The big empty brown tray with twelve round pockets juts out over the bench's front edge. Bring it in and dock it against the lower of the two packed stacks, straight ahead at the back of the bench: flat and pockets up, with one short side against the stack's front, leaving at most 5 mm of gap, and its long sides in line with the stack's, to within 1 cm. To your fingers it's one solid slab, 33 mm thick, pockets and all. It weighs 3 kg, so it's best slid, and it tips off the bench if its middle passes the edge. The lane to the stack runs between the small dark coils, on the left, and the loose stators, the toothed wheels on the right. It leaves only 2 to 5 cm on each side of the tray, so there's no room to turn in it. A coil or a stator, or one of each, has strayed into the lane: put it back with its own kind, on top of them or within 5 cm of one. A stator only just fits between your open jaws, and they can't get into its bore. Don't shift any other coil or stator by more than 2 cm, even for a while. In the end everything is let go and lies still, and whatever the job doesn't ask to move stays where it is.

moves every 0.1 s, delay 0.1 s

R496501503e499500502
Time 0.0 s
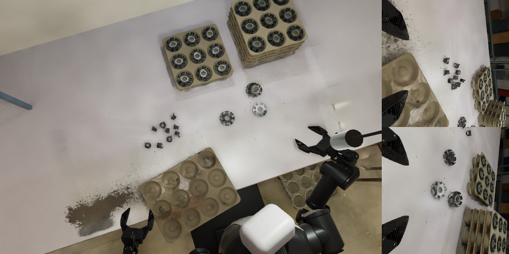C579 R636830309446560559576503565092e634819204 L436827219506557582600499493093e502808125

R484504512500499502500e498501506
R467508524500497503500e495501513
R449512533500495504500e492501519
R433515537500494504500e490501523
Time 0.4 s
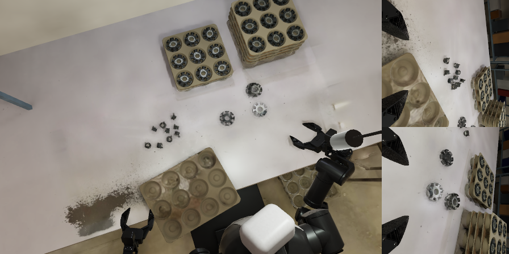C579 R628832316444559558574505567092e633819207 L436827219506557582600499493093e502808125

R421518537499494503500e488500526
R412520532498493502500e487499528
R408523525497492499500e486497529
R410526517497492496500e486496529
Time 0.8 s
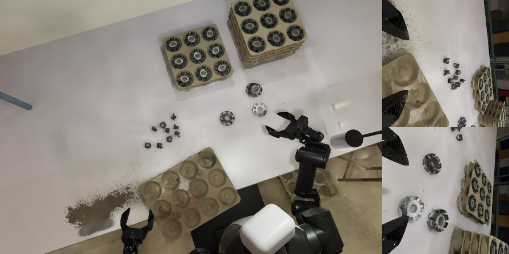C579 R597840330438558553569508572092e629819216 L436827219506557582600499493093e502808125

R415526509497492494500e487495527
R426527502497492492500e488494525
R438526498499493491500e489494521
R453523496500494492500e491495516
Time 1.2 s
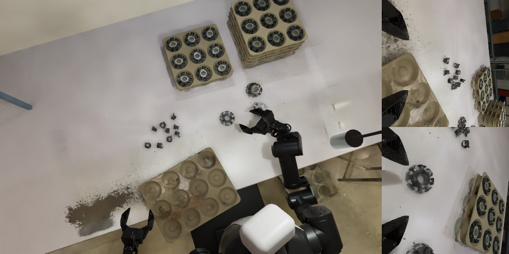C579 R566851334440566545563505577092e624817226 L436827219506557582600499493093e502808125

R467518494499495493500e494496512
R482511497500498495500e496497509
R492503499e499499504
R498501499
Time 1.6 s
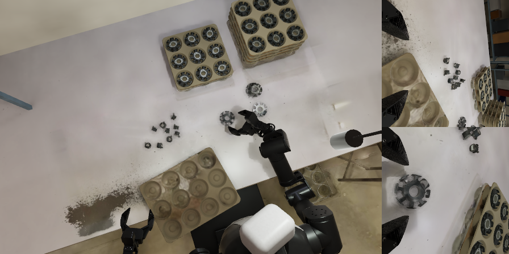C579 R554858333443571542559500580092e621816231 L436827219506557582600499493093e502808125

hold
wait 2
R498505503
R497510505
R496514505
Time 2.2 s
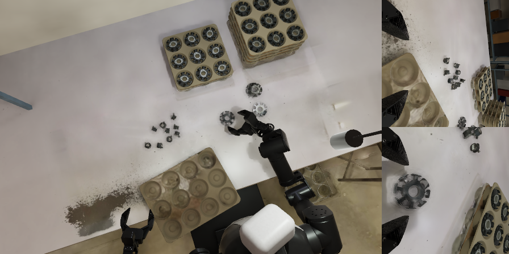C579 R554859333444571542559499580092e622816231 L436827219506557582600499493093e502808125

R497509503e506497507
R496509504e508496509
R497511506
R494513505
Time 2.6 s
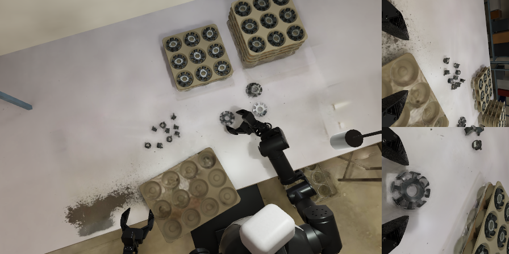C579 R552863335444571542560499580092e623815233 L436827219506557582600499493093e502808125

R496509503
R495508502e503496507
R494509504e504496509
R495510505
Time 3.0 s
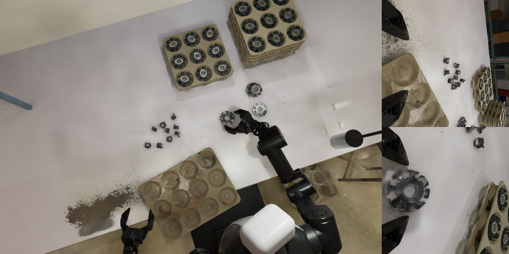C579 R550868337443571542560500580092e622814235 L436827219506557582600499493093e502808125

R495509504
R496505502
R497504501e504496506
R496504502e505496508
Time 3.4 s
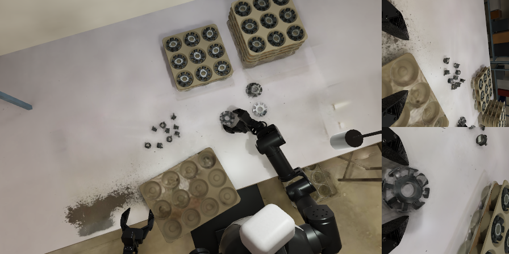C579 R549870338443571542560500580092e622813237 L436827219506557582600499493093e502808125

R499504502500499499460
R499501501500499500460
R500500500500500500460
R500500500500500500460
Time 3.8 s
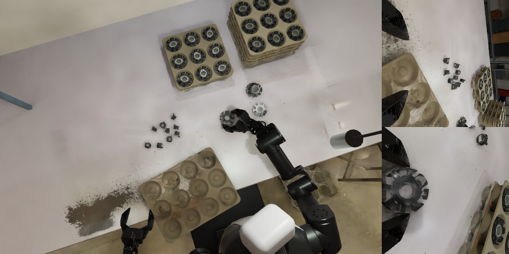C579 R548871338444571542559500581086e623812238 L436827219506557582600499493093e502808125

R500500500500500500460
R499500500500500500460
R499492500
R500485500
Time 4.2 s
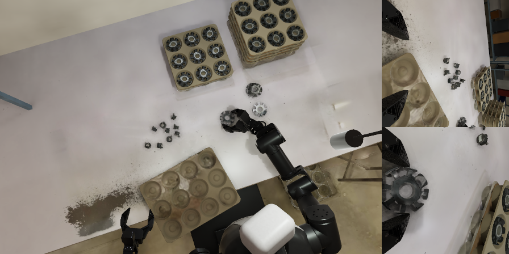C579 R548871338444571542559500580086e623812238 L436827219506557582600499493093e502808125

R499478502
R499476503
R498484503
R498492502e505497504
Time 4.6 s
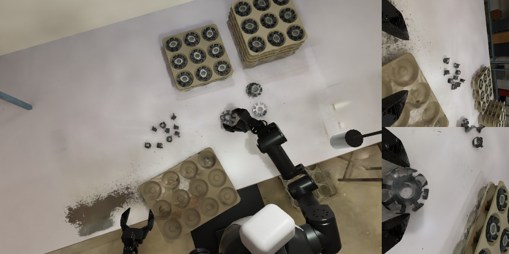C579 R548865338444572542559500580086e624812239 L436827219506557582600499493093e502808125

R499497501e505498503
R500497502
R499496502
R499497502
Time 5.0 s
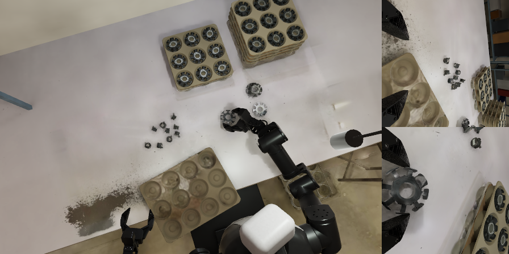C579 R548864338444572542559500581086e625811240 L436827219506557582600499493093e502808125

R499497501
hold
hold
hold
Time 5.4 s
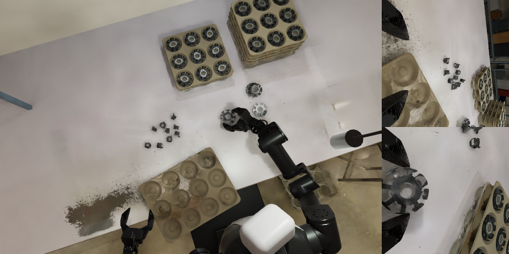C579 R548863338444571542559500581086e625811240 L436827219506557582600499493093e502808125

hold
R509493503500501500490
R517487505
R526481508500503500490
R529480508500503500490
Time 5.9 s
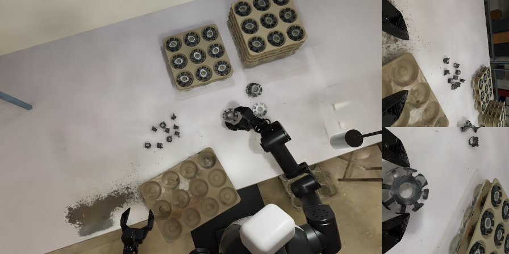C579 R552860339444571542560500580086e628810241 L436827219506557582600499493093e502808125

R532476509500503501490
R536476509500504500490
R538475510500504500490
R537474510500504500490
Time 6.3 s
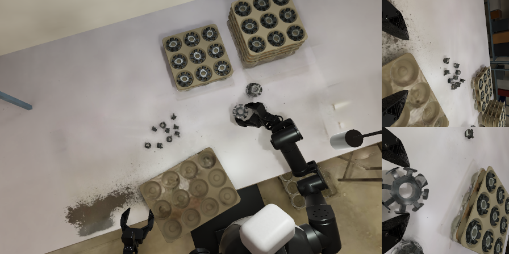C579 R566850343446571545564500577086e634808242 L436827219506557582600499493093e502808125

R535476510500504500490
R531476509501503500490
R527480508
R524483508501502500490
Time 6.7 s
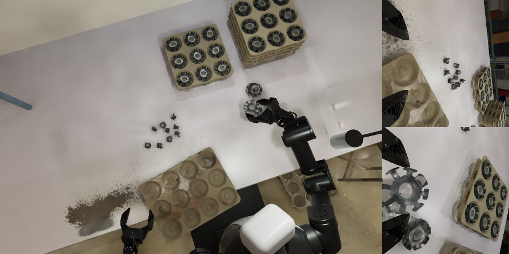C579 R579841346448571547567500574086e641805243 L436827219506557582600499493093e502808125

R518495506
R513505504
R511513501499501500490
R509512500
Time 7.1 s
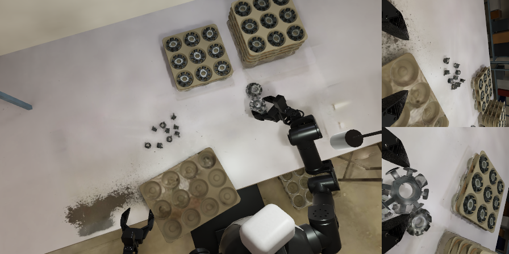C579 R585839349449571549568499573086e644803243 L436827219506557582600499493093e502808125

R508511501
R510512501
R512515501
R509512500
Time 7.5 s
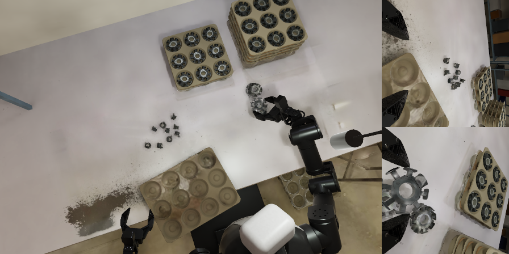C579 R588843350449571549569499573086e645804242 L436827219506557582600499493093e502808125

R508512500499501500490
R508514501
R509517501
R507513499
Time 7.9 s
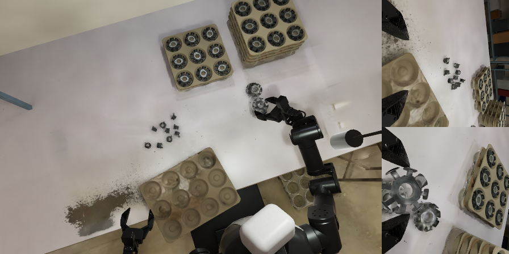C579 R591847350449571549569499572086e646804241 L436827219506557582600499493093e502808125

R507513499
R507514501
R508518500499502500490
R506514499
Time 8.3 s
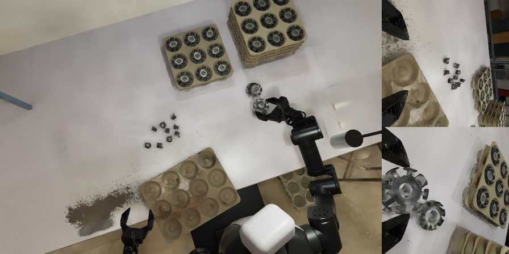C579 R593851351449571549569499572086e646805240 L436827219506557582600499493093e502808125

R504514499
R505515501
R506518500
R504515499
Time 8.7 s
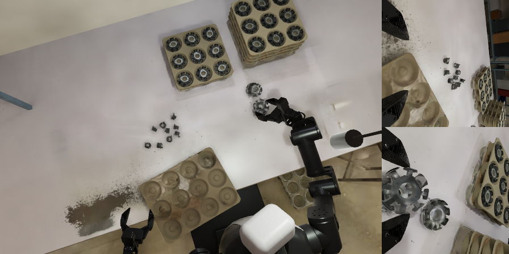C579 R594856351450571550570500571086e646806239 L436827219506557582600499493093e502808125

R503515498
R502516498
R503519498
R502515498
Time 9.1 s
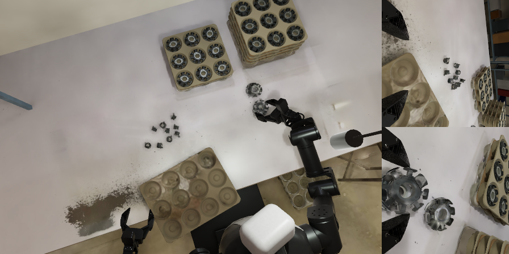C579 R595861352450571550570500571086e645806238 L436827219506557582600499493093e502808125

R502512498
R501510498
R501508498499500500514
R501505498499500500508
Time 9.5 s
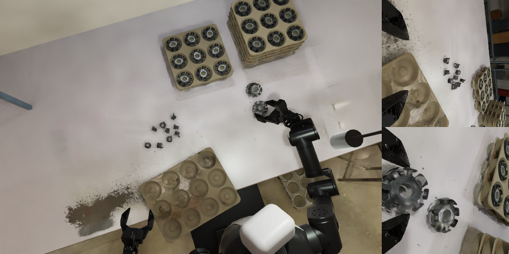C579 R595864351450571550570500571086e645807238 L436827219506557582600499493093e502808125

R500502499500500500507
R500502499
R501503498
R501504498
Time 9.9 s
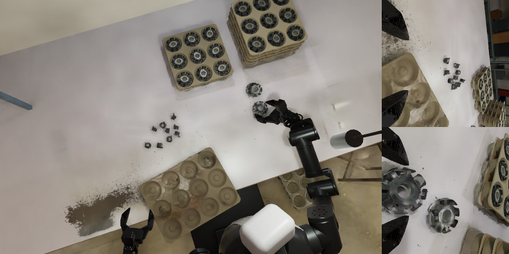C579 R595864351450571550570500571092e645807238 L436827219506557582600499493093e502808125

R501503498
R501502499
R506490494
R510477490
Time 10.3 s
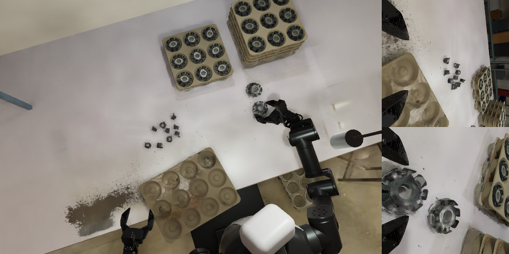C579 R595864351450571550570500571092e645807237 L436827219506557582600499493093e502808125

R512468489
R513469488
R506475481501497500478
R498479475501494500478
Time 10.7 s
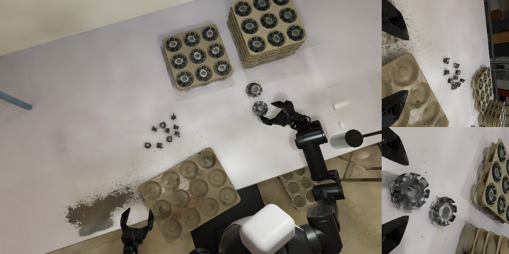C579 R600853346450571550570500571091e651806234 L436827219506557582600499493093e502808125

R493482471500493501460
R494482472501493501468
R495482472501493501460
R495483472500493501470
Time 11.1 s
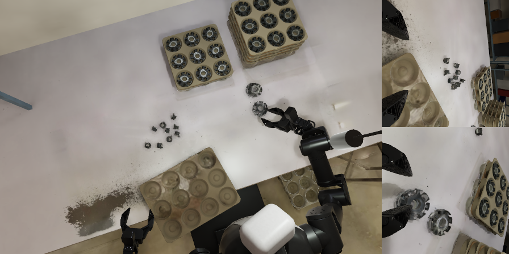C579 R598845335444570546563500578050e657805228 L436827219506557582600499493093e502808125

R495482472500494501462
R495482472501494501473
R497489483501496500484
R499497494
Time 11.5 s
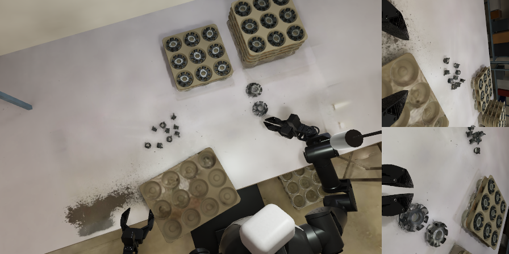C579 R596839325440568541557500582007e661804223 L436827219506557582600499493093e502808125

hold
hold
hold
R499502497e501500498
R497507491500497499500e504499493
